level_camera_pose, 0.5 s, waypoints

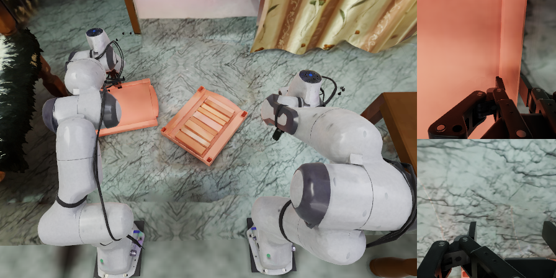R 317 939 517, 0 100 -1, -58 -1 -82, 80. L -456 1081 874, 0 100 1, -23 0 97, 25. Camera 1114, 1 89 46, 100 -2 0
R579735379500600499442499418080 L386770468500600501477500597025

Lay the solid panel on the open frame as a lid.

R579735379500600499442499419080 L396748464500600500468500595000
